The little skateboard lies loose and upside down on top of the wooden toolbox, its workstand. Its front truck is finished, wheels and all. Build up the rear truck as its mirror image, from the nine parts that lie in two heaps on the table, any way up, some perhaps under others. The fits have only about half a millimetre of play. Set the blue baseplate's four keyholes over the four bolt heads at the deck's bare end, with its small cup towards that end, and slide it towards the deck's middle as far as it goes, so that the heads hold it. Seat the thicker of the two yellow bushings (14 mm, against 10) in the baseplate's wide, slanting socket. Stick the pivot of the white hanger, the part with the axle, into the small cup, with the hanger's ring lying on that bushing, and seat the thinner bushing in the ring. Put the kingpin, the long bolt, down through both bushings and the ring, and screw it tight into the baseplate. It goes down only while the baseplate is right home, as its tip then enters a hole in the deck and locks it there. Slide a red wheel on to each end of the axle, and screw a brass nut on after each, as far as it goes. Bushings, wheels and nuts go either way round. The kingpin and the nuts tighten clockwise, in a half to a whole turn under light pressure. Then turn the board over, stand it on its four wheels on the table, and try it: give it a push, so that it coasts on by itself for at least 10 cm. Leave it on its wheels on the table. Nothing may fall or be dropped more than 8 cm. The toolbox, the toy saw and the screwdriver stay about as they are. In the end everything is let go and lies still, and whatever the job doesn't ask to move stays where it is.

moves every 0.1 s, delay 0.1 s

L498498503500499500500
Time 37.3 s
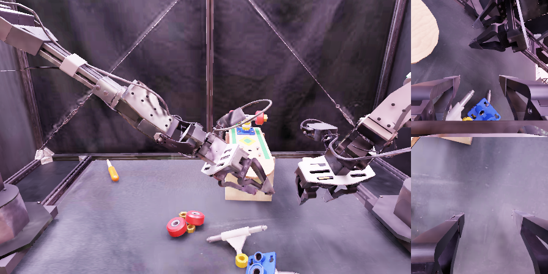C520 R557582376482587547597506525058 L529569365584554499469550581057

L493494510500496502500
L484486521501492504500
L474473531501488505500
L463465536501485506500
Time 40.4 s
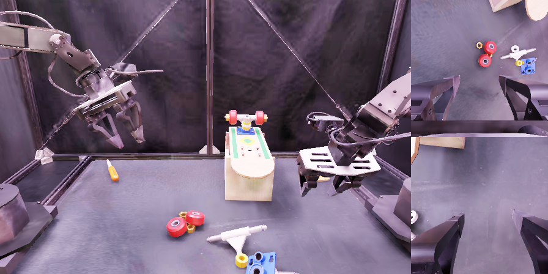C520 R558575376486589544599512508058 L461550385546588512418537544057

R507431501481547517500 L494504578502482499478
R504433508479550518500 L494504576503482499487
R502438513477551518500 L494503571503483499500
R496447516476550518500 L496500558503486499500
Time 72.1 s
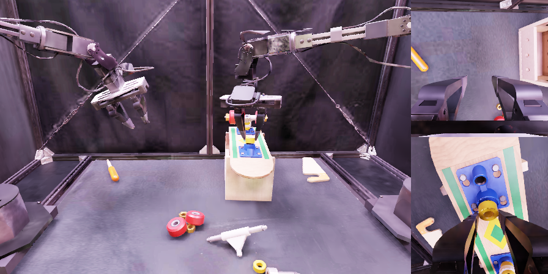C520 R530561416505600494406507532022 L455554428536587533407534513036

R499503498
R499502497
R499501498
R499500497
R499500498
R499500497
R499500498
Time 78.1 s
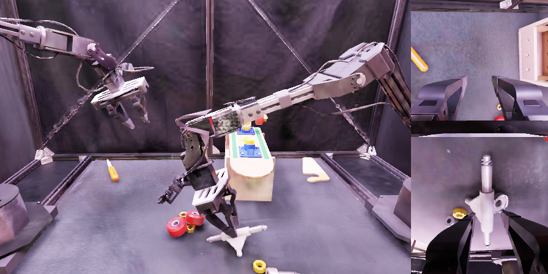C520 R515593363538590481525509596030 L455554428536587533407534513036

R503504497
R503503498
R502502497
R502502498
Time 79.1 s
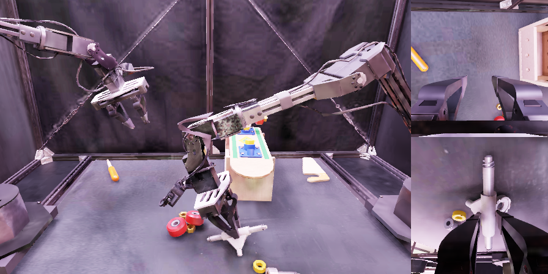C520 R516594362538590481526509596016 L455554428536587533407534513036

R501500499500500500484
R499499499
hold
R500492499
R500485500
R499475501
R498470501
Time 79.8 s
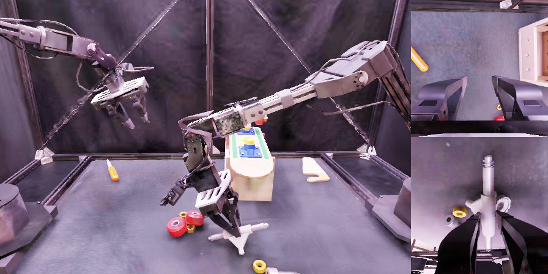C520 R517592362539590481525509596016 L455554428536587533407534513036

R497473501
R497478501
R496487502
R496492501
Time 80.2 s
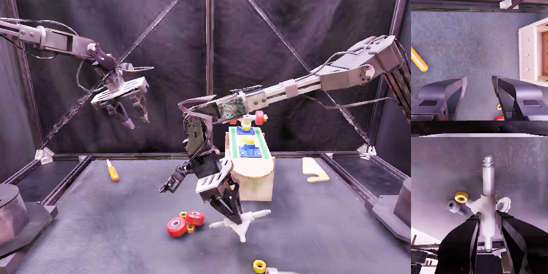C520 R517585362539590481525509596016 L455554428536587533407534513036

R497495501
R497496501
R497496501
R497497501
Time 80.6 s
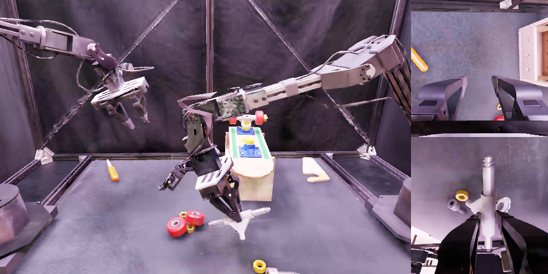C520 R517584362539590481525509596016 L455554428536587533407534513036

R499498500
hold
hold
hold
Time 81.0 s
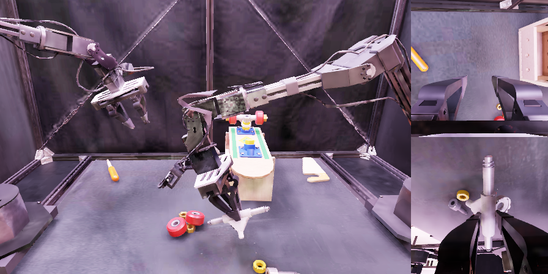C520 R516583362538590481525509596016 L455554428536587533407534513036

hold
R499495505502499501490
R497489509503499503490
R496473519506497506490
R495459529508495509490
R500449541510494511490
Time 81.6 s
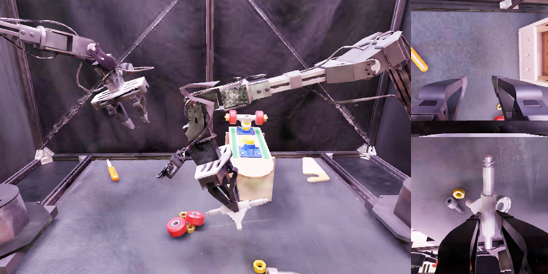C520 R515578365534593487522506597016 L455554428536587533407534513036

R504445549511494512490
R512446556512494512490
R518449559512494511490
R525461560512495510490
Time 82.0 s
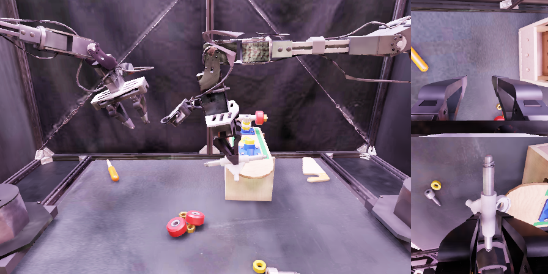C520 R516558381519598501513497599016 L455554428536587533407534513036

R528472561512495509490
R528488557510496508490
R526501551509496507490
R519513539506497504490
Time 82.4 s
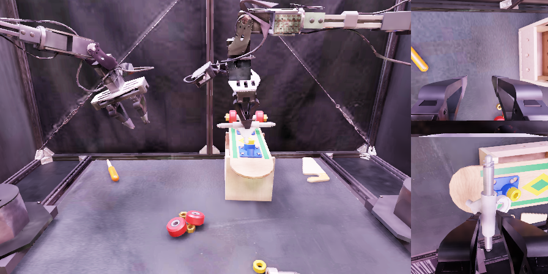C520 R525547400505599514508486599016 L455554428536587533407534513036

R514519528504498502490
R508521516
R505518509
R503514505
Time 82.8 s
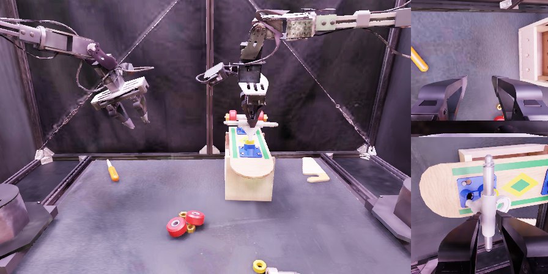C520 R528549409500598519507482598016 L455554428536587533407534513036

R503511504
R502508504
R502509504
R502509504
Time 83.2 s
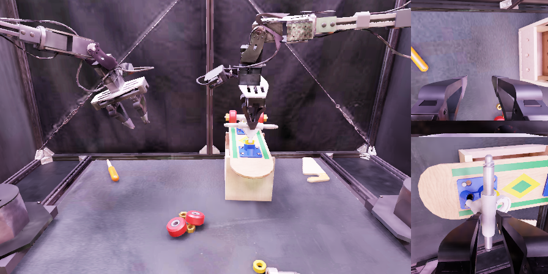C520 R528551409500598519507481598016 L455554428536587533407534513036

R502509504
R502508503
R501507502
R500505501
R500503500
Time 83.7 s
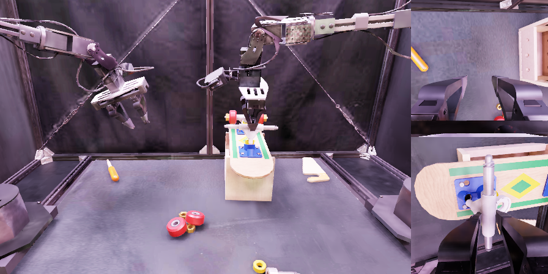C520 R529552410501598519507481598016 L455554428536587533407534513036

hold
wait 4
R500501499
R500502499
R500503499501500500490
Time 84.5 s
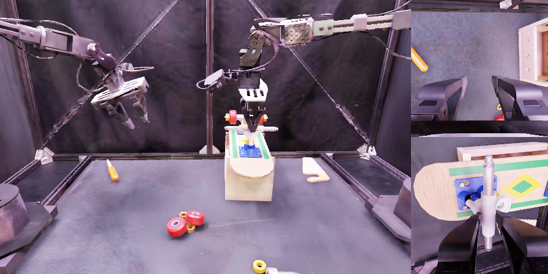C520 R529553410502598519507481598016 L455554428536587533407534513036

R500504499
R500504498
R499503499
R499503498
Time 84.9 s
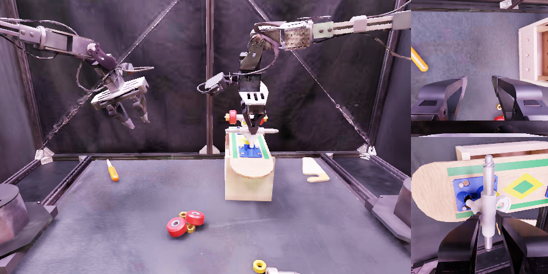C520 R529555410502598519506481598016 L455554428536587533407534513036

R499503498
R499504498
R498505498
R498505498
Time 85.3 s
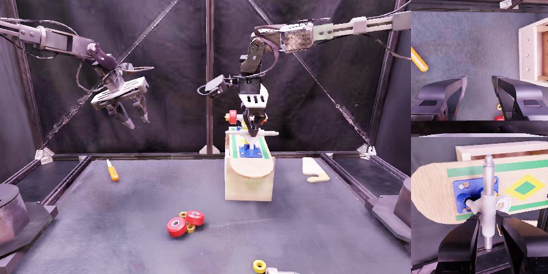C520 R529556410502598520506480598016 L455554428536587533407534513036

R499506498
R499506497
R499507497
R499507498
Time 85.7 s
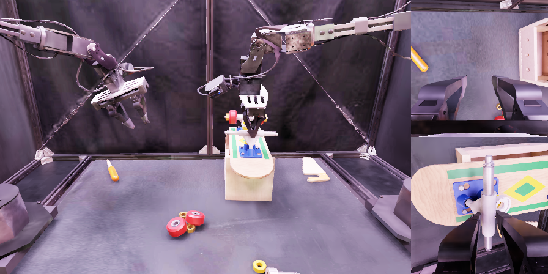C520 R529556410501598520506480598016 L455554428536587533407534513036

R499507497
R499506497
R499507498
R498506498
R498506497
R499507497
R499506497
R498506497
R498506497
R499507497
R499507497
R499506498
R498505497
R499505497
R499504496500500500490
R499502496
R499502496
R499502496
R498502496
R498502496
R499503496
R500504498
R500505499
R500507499
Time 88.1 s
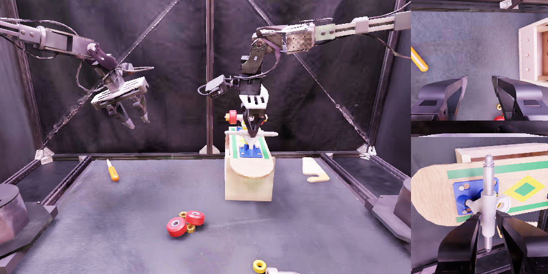C520 R529556410500598521507479598016 L455554428536587533407534513036

R500507499
R500508499
R500507499
R500506499
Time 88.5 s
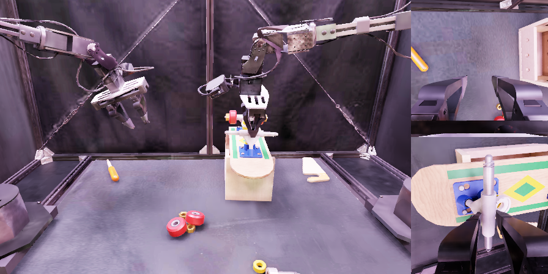C520 R529556410500598521507479598016 L455554428536587533407534513036

R500506499
R499506499
R499507499
R499506499
R500506499
R500506499
R500506499
R500507499
R500507499
R500507499
R500506499
R500504499
R499502499
R500499499
R500496499
R499492500500500500490
R499490501
R498489500
R498490501
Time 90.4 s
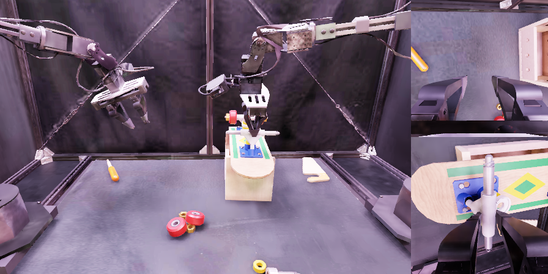C520 R530555410502598520507480598016 L455554428536587533407534513036

R496491501
R496492501
R496493501501499503490
R497493501
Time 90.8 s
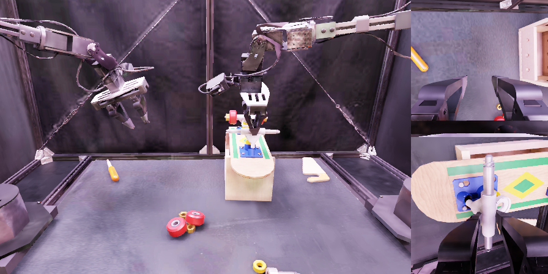C520 R530555410502598520507480598016 L455554428536587533407534513036

R496493501
R498493500
R498494500
R499495500
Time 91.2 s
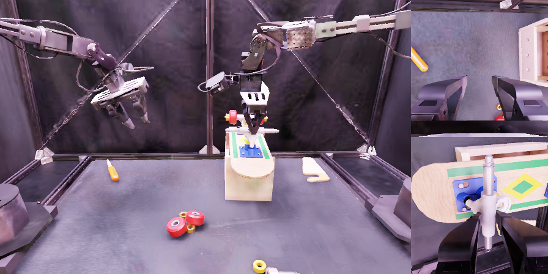C520 R529554410501598521506479598016 L455554428536587533407534513036

R499497500
hold
hold
hold
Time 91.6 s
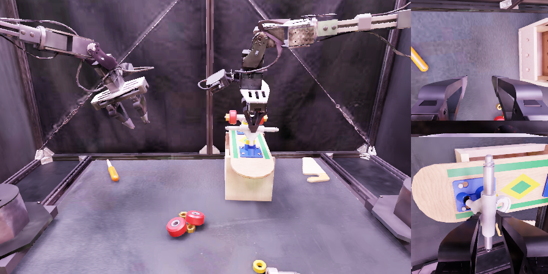C520 R529553410499598521507479598016 L455554428536587533407534513036

hold
R500502499
R501505499499500499490
R501505498
R502505499499499498490
R502505498
R502505499
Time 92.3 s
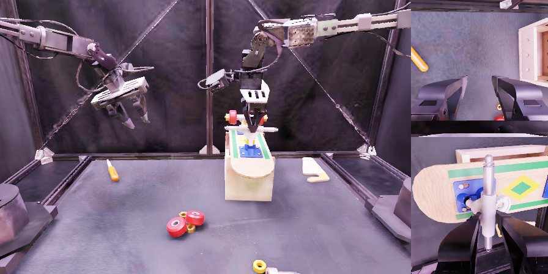C520 R529553410499598521506480598016 L455554428536587533407534513036

R502506499
R501506499
R501505499
R501505499
R501504500
R501503500
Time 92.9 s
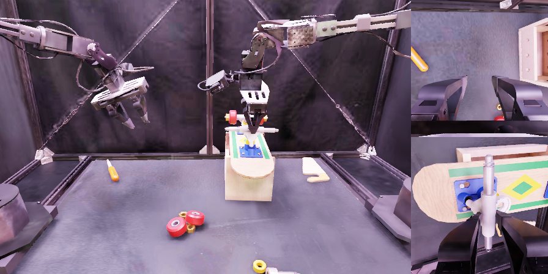C520 R529554410500598520505480598016 L455554428536587533407534513036

R501502500
hold
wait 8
R500500500500500501490
hold
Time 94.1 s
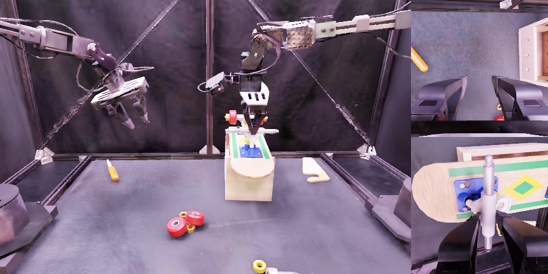C520 R529554410501598520505480598016 L455554428536587533407534513036

R500501500
R501501501
R500502500
R500503500
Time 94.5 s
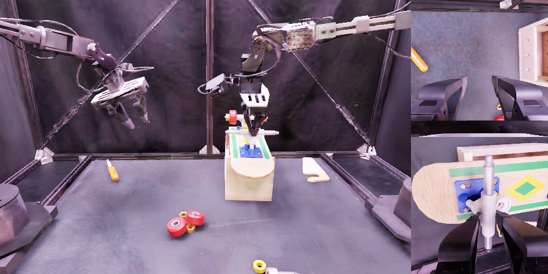C520 R529555410501598520505480598016 L455554428536587533407534513036

R500504499
R499504499
R499504498
R499504499
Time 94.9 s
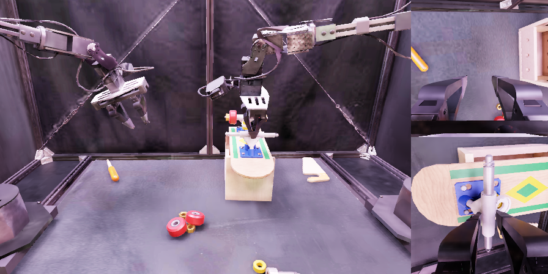C520 R529557409500598520505480598016 L455554428536587533407534513036

R499504498
R499502498
hold
R500502499
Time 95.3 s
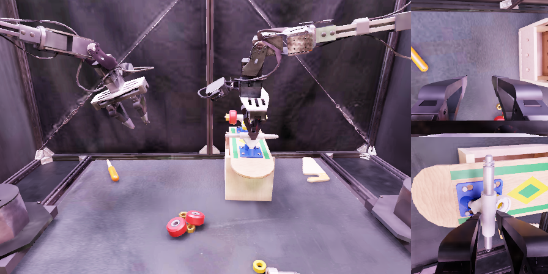C520 R529558409500598520505480598016 L455554428536587533407534513036

hold
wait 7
R499500499500500500514
R500501500500500500512
R500500500500500500509
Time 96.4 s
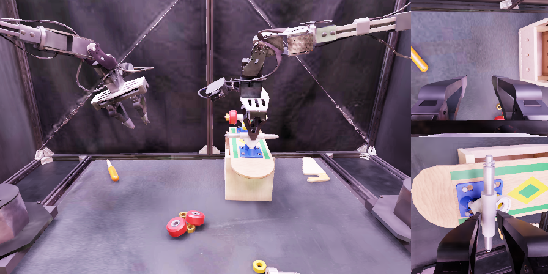C520 R529558409500598520506480598022 L455554428536587533407534513036

R501499500
R501495499
R500490499
R500481497
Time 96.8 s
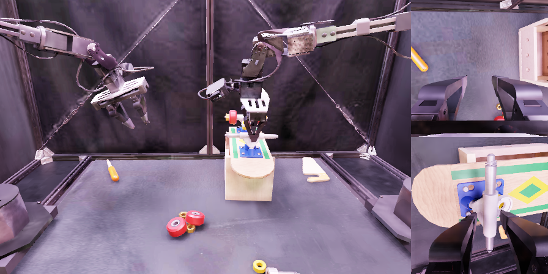C520 R530558409500598520505480598027 L455554428536587533407534513036

R498472495
R496471486499502502500
R496472479499505503500
R495489463497509504500
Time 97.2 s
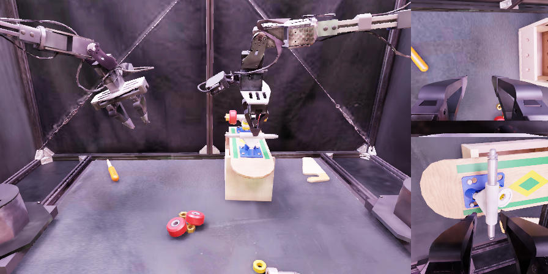C520 R530553407502598519506481598027 L455554428536587533407534513036

R495505451496512504500
R495524441495512503500
R495536437495511502500
R496542437495511502509
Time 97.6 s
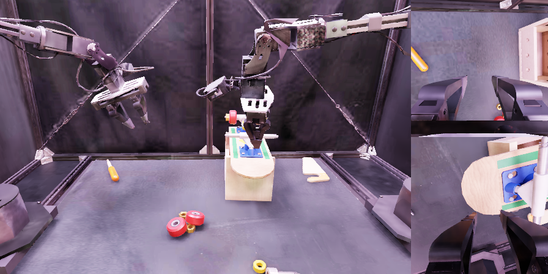C520 R528557388502599513523487596027 L455554428536587533407534513036

R495546438495510502509
R495548441495510502506
R495550442495510501500
R497548448495510501500
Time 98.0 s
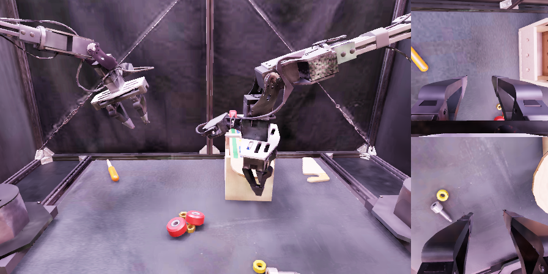C520 R527573366501600507537493593036 L455554428536587533407534513036

R497545453496510501500
R498539465496508501500
R498533474497506501500
R498522486498504501500
